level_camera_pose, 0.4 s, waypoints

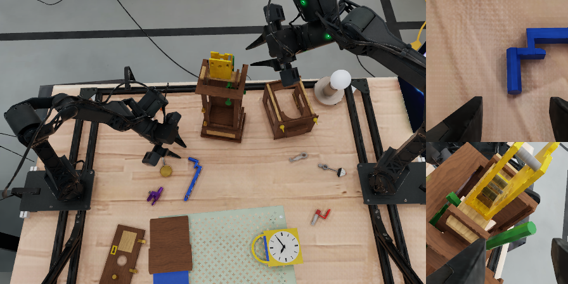R 72 649 515, -82 56 9, -25 -51 83, 34. L -140 968 406, 66 71 -27, -39 1 -92, 35. Camera 1009, -3 91 41, 100 4 0
R518662379418556509475449583034 L465742352566571473461501408035

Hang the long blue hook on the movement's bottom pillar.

L468745350566571473461501408024
